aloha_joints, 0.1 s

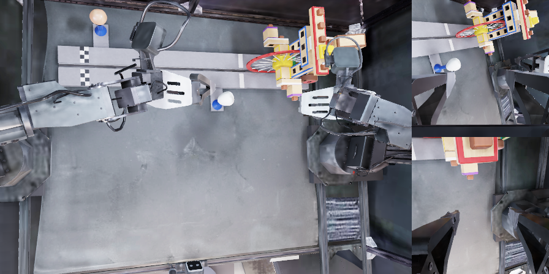R joints -16 -16 18 -19 101 72, 120 -266 247, 24 -31 -92, -2 -95 31, 62. L joints 18 -18 31 10 16 -77, 140 49 285, 31 -81 -50, -22 -57 79, 62. Camera -4 197 870, 7 -27 -96, -2 -96 27
[0.314, -0.311, 0.548, 0.180, 0.285, -1.351, 0.97, -0.279, -0.284, 0.310, -0.336, 1.754, 1.255, 0.97]

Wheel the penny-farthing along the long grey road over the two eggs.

[0.159, -0.497, 0.651, 0.147, 0.486, -1.216, 0.98, -0.532, -0.352, 0.207, -0.106, 1.767, 1.229, 0.98]
